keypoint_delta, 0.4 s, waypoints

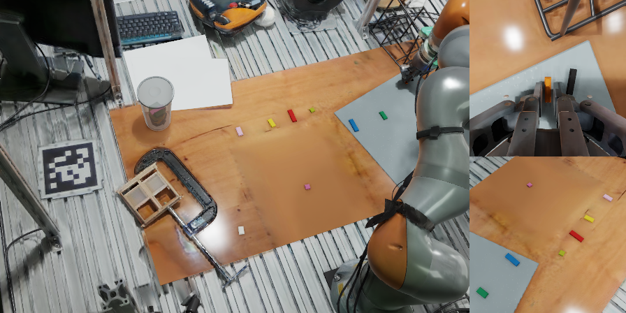R 758 1324 1019, -2 99 14, 98 0 18, 16. Camera 1345, 9 89 45, 99 -10 0

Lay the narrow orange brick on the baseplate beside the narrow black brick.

R502442492459499493541499507
